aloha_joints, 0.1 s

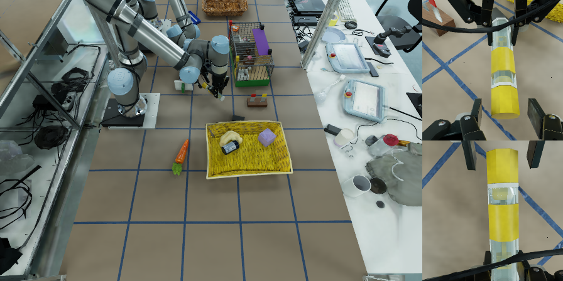R joints 80 -84 124 -131 -90 -145, 464 -321 94, 0 0 -100, 72 70 0, 30. L joints -139 -126 -111 13 93 -2, 388 -246 91, 50 -50 -71, -71 -71 0, 54. Camera 428 -1120 979, 0 50 -87, 100 0 0
[-2.426, -2.206, -1.941, 0.220, 1.617, -0.041, 0.62, 1.391, -1.458, 2.157, -2.292, -1.577, -2.528, 0.35]

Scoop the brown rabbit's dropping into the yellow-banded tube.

[-2.425, -2.229, -1.923, 0.227, 1.616, -0.041, 0.57, 1.391, -1.458, 2.157, -2.292, -1.577, -2.528, 0.00]
